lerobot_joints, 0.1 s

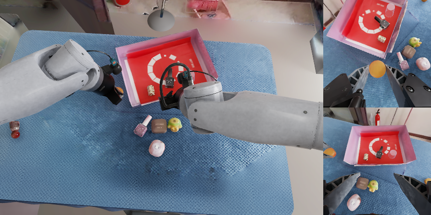R joints -1 -46 -22 -116 126 16 -53, 437 -60 153, 50 17 -85, 32 -95 0, 82. L joints 23 -39 -6 -95 -69 59 -5, 456 139 112, 23 -25 -94, -74 -67 0, 38. Camera 103 -28 841, 39 3 -92, 6 -100 0
{"right_j1.pos": -1.1, "right_j2.pos": -46.2, "right_j3.pos": -22.1, "right_j4.pos": -115.5, "right_j5.pos": 125.5, "right_j6.pos": 15.9, "right_j7.pos": -52.9, "right_grip.pos": 99, "left_j1.pos": 23.3, "left_j2.pos": -39.0, "left_j3.pos": -6.0, "left_j4.pos": -95.5, "left_j5.pos": -69.2, "left_j6.pos": 59.0, "left_j7.pos": -5.4, "left_grip.pos": 46}

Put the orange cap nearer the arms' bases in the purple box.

{"right_j1.pos": -1.1, "right_j2.pos": -46.2, "right_j3.pos": -22.1, "right_j4.pos": -115.5, "right_j5.pos": 125.5, "right_j6.pos": 15.9, "right_j7.pos": -52.9, "right_grip.pos": 100, "left_j1.pos": 18.8, "left_j2.pos": -51.6, "left_j3.pos": -3.3, "left_j4.pos": -80.4, "left_j5.pos": -68.7, "left_j6.pos": 59.1, "left_j7.pos": -8.7, "left_grip.pos": 0}
